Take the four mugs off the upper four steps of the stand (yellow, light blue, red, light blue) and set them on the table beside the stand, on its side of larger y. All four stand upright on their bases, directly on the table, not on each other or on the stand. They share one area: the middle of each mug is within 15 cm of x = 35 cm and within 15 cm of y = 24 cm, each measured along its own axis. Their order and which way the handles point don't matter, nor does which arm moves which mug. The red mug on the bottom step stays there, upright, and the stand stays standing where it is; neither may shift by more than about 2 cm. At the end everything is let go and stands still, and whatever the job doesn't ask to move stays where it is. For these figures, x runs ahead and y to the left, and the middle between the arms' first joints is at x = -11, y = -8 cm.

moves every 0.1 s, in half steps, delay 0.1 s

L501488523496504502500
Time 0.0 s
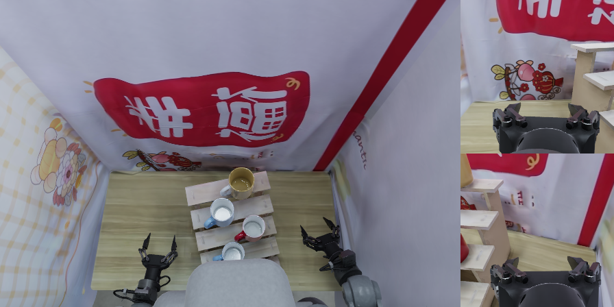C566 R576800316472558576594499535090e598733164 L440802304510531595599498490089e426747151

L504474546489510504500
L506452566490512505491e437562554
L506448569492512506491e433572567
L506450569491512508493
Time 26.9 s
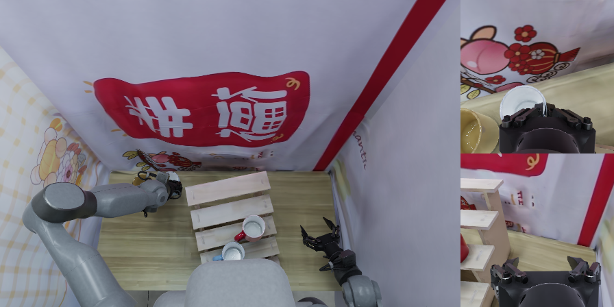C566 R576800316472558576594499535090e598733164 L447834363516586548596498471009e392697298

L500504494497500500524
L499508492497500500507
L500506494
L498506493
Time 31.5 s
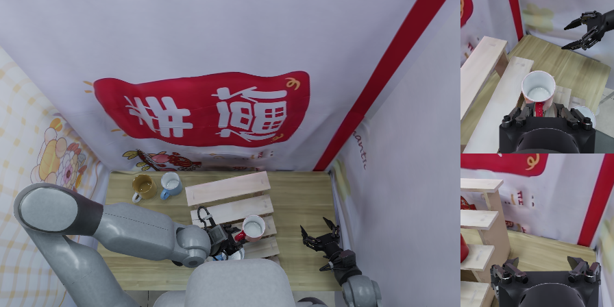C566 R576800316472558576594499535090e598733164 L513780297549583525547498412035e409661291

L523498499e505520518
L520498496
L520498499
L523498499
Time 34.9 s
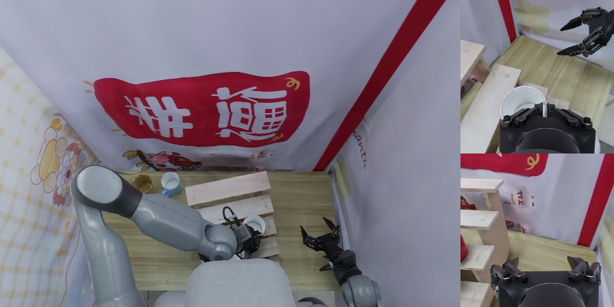C566 R576800316472558576594499535090e598733164 L529792300550583524547498412008e421684309

L504426501e462488483
L505434504e465498488
L507450501
L503474500
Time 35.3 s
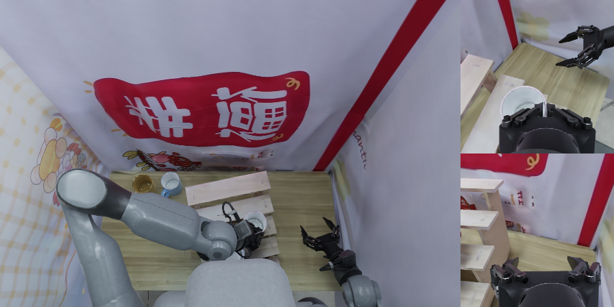C566 R576800316472558576594499535090e598733164 L529780300550583524547498412008e415681306

L503486505
L500496503
hold
hold
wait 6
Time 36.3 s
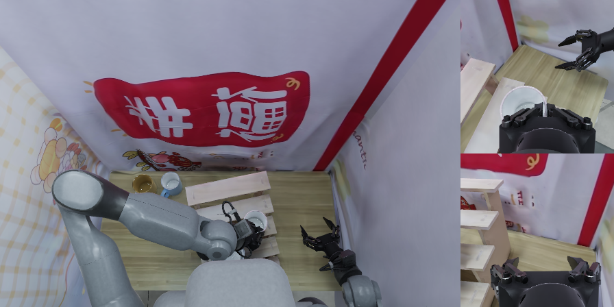C566 R576800316472558576594499535090e598733164 L529778300550583525547498412008e413679304

L479486506500496500493
L458472508500492500493
L430454513500490500493
L415444515500488500493
L408436520500486500493
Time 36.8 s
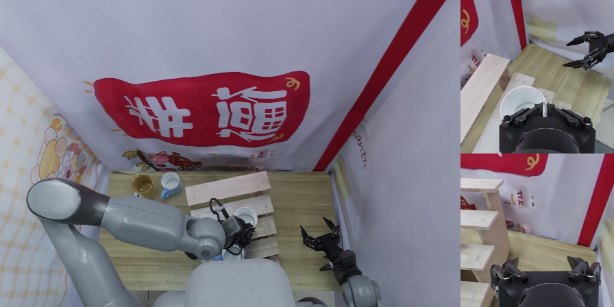C566 R576800316472558576594499535090e598733164 L519771303549583528552498415008e402676297

L408436517500486500493
L422446516500486500493
L436458513500488500494e439484417
L438464512500490500493e448486420
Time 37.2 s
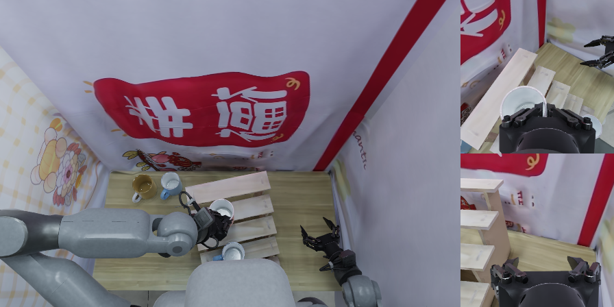C566 R576800316472558576594499535090e598733164 L502759307546583532560498420008e383674279

L457480510500494500493
L455488511500492500494
L441490512499490502494e460506436
L430486519500488500494e462496416
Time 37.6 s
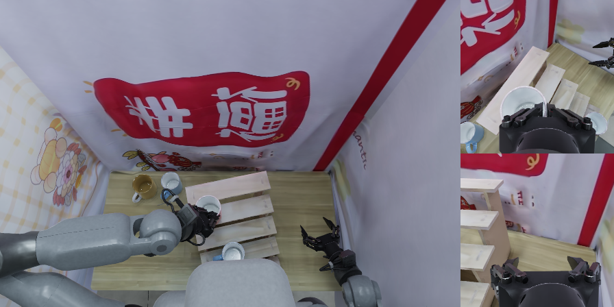C566 R576800316472558576594499535090e598733164 L491754309544583535564498424008e375674267

L454490513500492500494
L453502514499486502494
L440508517497480500494
L428510522498476499494e479504433
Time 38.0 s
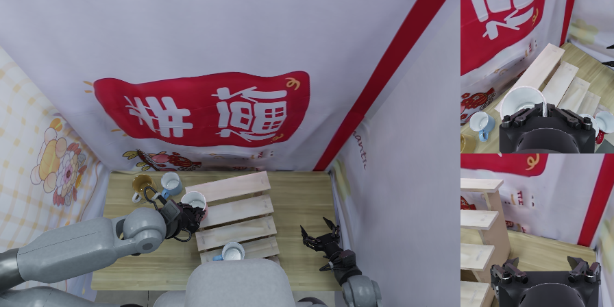C566 R576800316472558576594499535090e598733164 L480753312541583539571498430008e369674255

L451506513500486500494e491490452
L454516513499486502494
L444526518499480502494
L435530523497478500494
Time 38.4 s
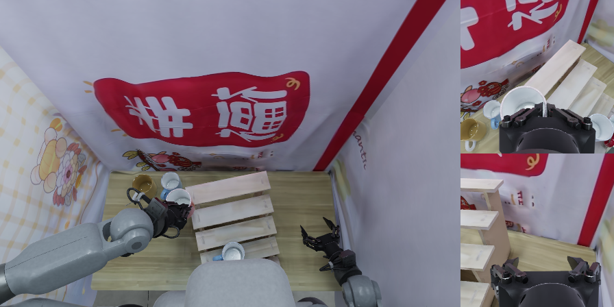C566 R576800316472558576594499535090e598733164 L469755316535583544579498439008e366676245

L460520513498486499494
L458524514498486499494e497500476
L447534518500482500494e496500475
L436544518499478502494
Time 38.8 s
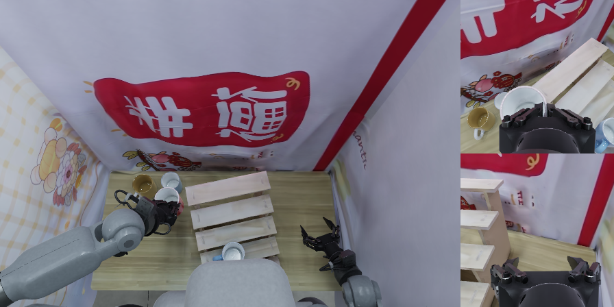C566 R576800316472558576594499535090e598733164 L459760320530582548586498449008e363681240

L461530511497484500494
L465534509497484500494
L454546516497480500494e500498497
L447558515497478500494e500498497
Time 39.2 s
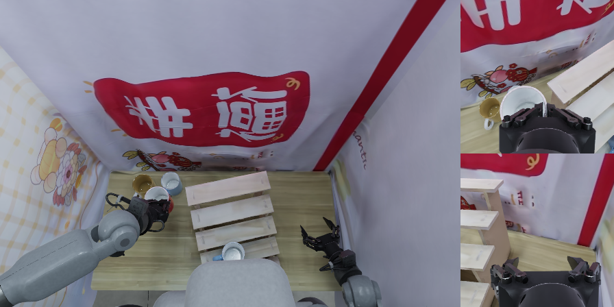C566 R576800316472558576594499535090e598733164 L450766324524582552592498460008e361684238

L464538508497486500494
L468542506497484500494
L461554511497480500494e504492520
L455568509496478502494e504494525
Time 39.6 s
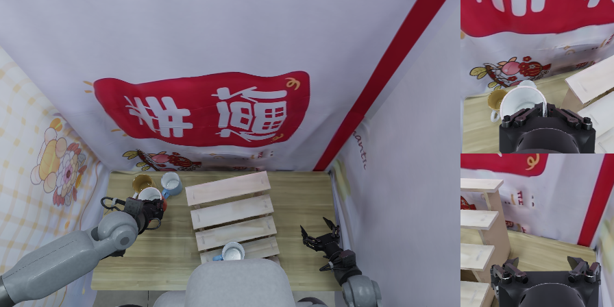C566 R576800316472558576594499535090e598733164 L443774327518582554596498472008e361684238

L470548503497486500494
L475550502497484500494
L469560508497480500494e505506539
L463572505496478502494
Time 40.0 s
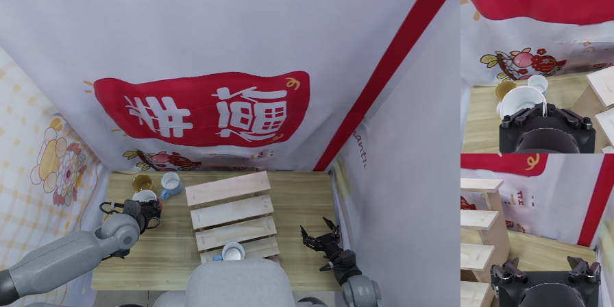C566 R576800316472558576594499535090e598733164 L436784329511582556599497485008e362684243

L476548503499486502494
L479550503499488502494
L472560507499482502494
L465574506496478502494
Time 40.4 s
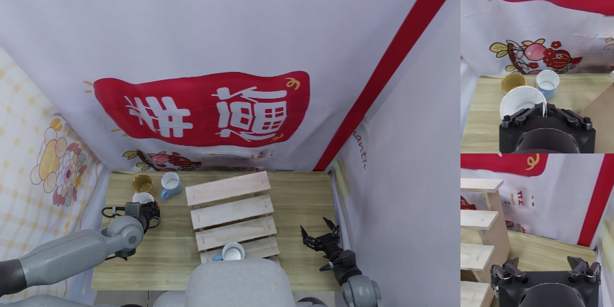C566 R576800316472558576594499535090e598733164 L431795331504582557600497497008e363686250

L478548504497486500494e503522530
L476548503497486500494e502528525
L472558507500482500494
L465572506499478502494
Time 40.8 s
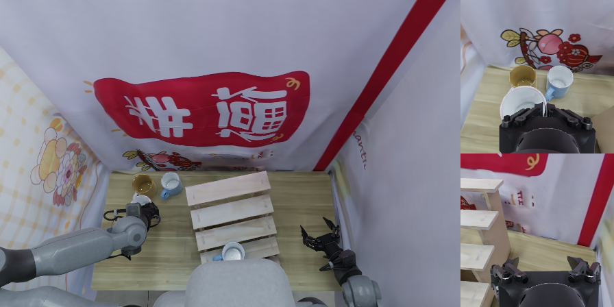C566 R576800316472558576594499535090e598733164 L427803332498582557600497508008e364689257

L478550504496486502494
L479550503496486502494
L475558507500482500494e509540535
L470570503499480502494e508546534
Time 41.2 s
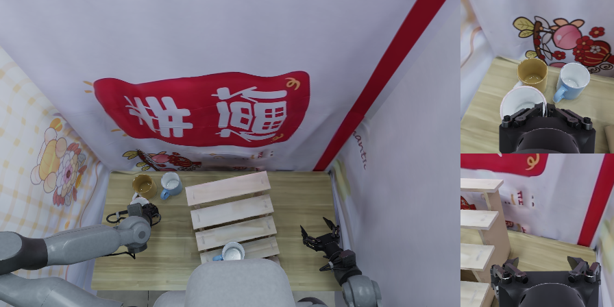C566 R576800316472558576594499535090e598733164 L421816334490583556598497522008e367694267

L479550503499486502494
L489540501497494500494
L493540499
L494538498
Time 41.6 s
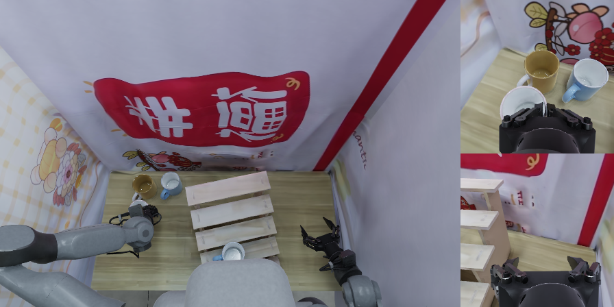C566 R576800316472558576594499535090e598733164 L418825335485583554595497530008e368701271

L496530499
L497524500
L498522499500498500494
L498516499
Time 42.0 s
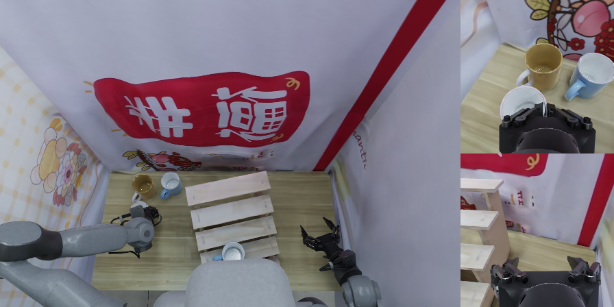C566 R576800316472558576594499535090e598733164 L417830335485583554595497531008e370703274

L500516497
L500516497
L500518497
L500514497
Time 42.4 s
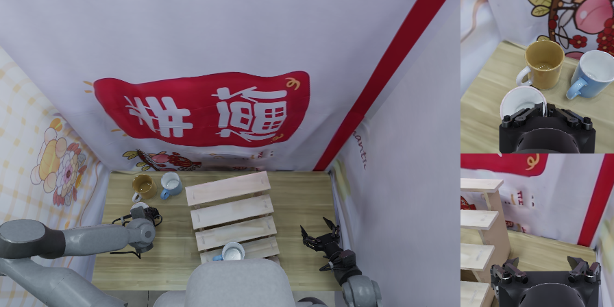C566 R576800316472558576594499535090e598733164 L417833335485583554595497531008e370705275

L500508497499500502530e498512499
L500506497499500502530e497510497
L498506496497500500524
L498508493497500500507
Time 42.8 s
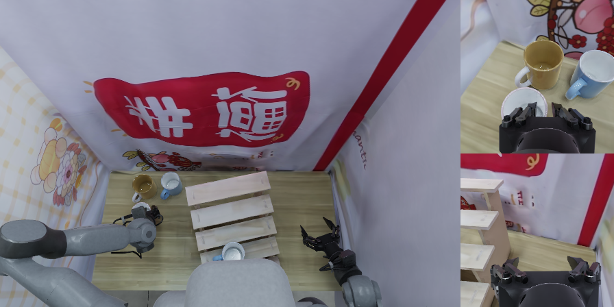C566 R576800316472558576594499535090e598733164 L417834336484583554595498531032e370706276

L498506493
L498506493
L500504494
L500504494
L500504497
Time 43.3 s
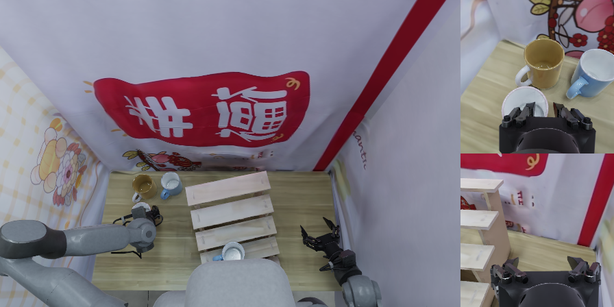C566 R576800316472558576594499535090e598733164 L417834335484583554595498531036e370707276

hold
hold
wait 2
L500474494
L499450489
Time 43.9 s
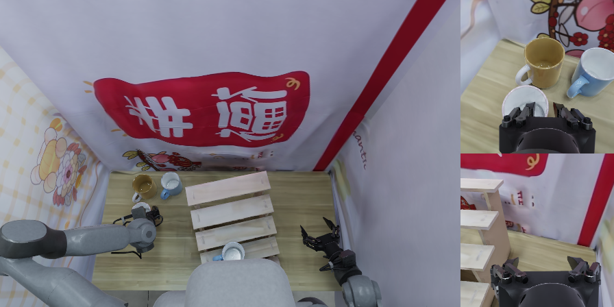C566 R576800316472558576594499535090e598733164 L417834335484583553595498531036e370707276

L512422486503502500500
L523410483503506500500
L539422483501520498500e472484435
L546440484501532498500e472494435
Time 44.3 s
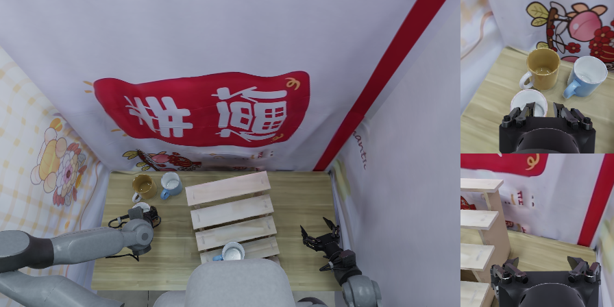C566 R576800316472558576594499535090e598733164 L419820331486583554596499527036e366700267

L551450484501534498500
L560450483501536498500
L563452480501538498500
L561452482501538498500
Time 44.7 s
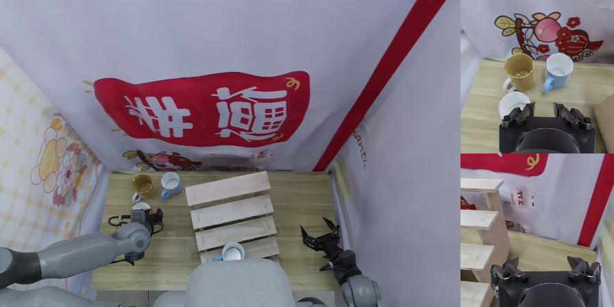C566 R576800316472558576594499535090e598733164 L430811327500583555600498502036e362698257

L561452482501538498500
L561452482503536500500e489506467
L560454481503536500500e491508471
L563452483503538497500
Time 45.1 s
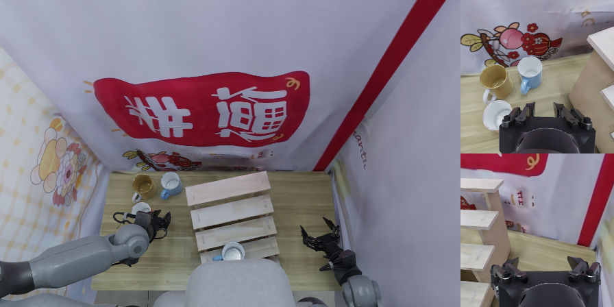C566 R576800316472558576594499535090e598733164 L442802323515584552597498474036e360697251

L562448488504538498500
L560448486503536500500
L560452483503538500500
L559452485503538500500
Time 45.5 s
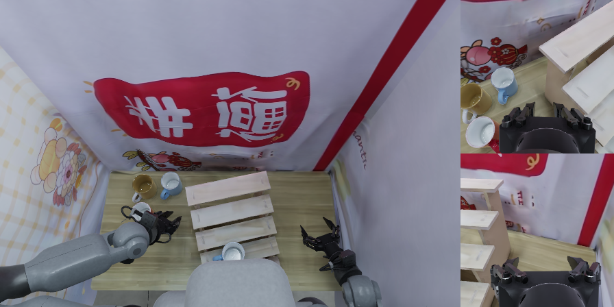C566 R576800316472558576594499535090e598733164 L453795319528584547588497452036e360696248

L557458484503538500500
L556460482504538501500
L552468477503538500500e524442527
L554472475503538500500e530432529
